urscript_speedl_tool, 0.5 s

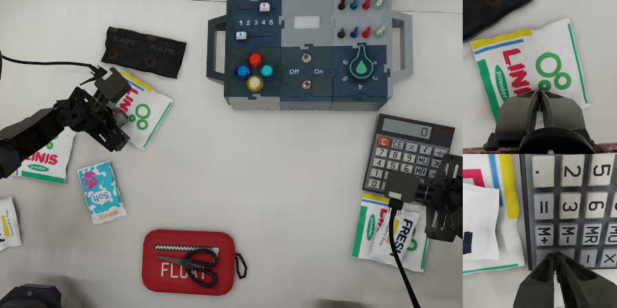R 289 830 3, 3 99 12, 23 -12 97, 0. L -345 835 162, 21 96 18, 69 -1 -73, 0. Camera 860, -13 99 10, 99 13 0

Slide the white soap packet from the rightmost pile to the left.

speedl(in_tool([-0.016, 0.034, -0.059, -0.16, -0.06, 0.03]), a=5) # right
rq_move(255) # right
speedl(in_tool([0.034, -0.010, -0.044, 0.05, 0.07, 0.01]), a=5) # left
rq_move(255) # left
